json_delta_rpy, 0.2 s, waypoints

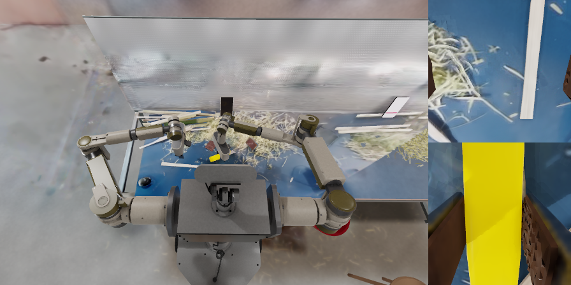R 412 -5 27, -1 0 -100, -92 -40 1, 30. L 402 211 125, 1 -1 -100, -100 8 -1, 83. Camera -154 29 1248, 47 0 -88, 1 -100 0

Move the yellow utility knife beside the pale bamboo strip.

{"right": {"position": {"x": -2.2, "y": -14.8, "z": 11.8}, "rotation": {"roll": -0.1, "pitch": -0.1, "yaw": -0.4}, "grip": 0.19}, "left": {"position": {"x": 0.1, "y": 0.0, "z": 0.1}}}
